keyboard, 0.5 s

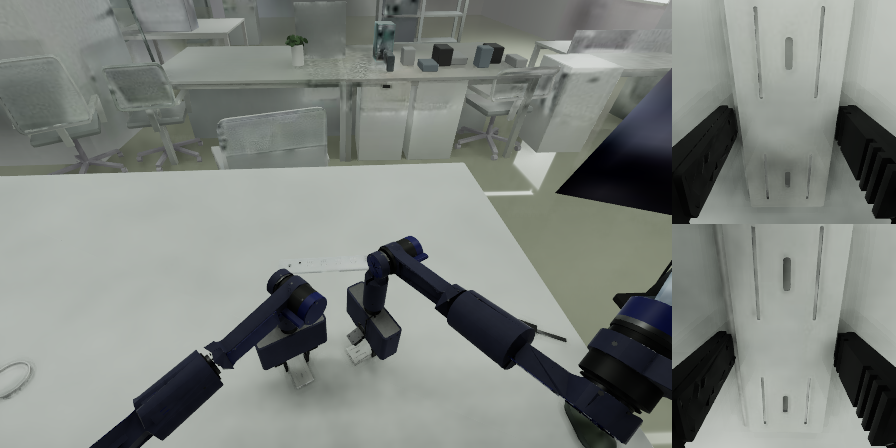R 74 727 409, -1 100 0, -49 -1 87, 45. L -98 726 366, 1 100 0, 89 -1 45, 44. Base. Camera 742, 0 64 77, 100 1 0

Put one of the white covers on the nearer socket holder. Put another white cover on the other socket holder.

R> a1 r7 s1 z10 L> r7 z14
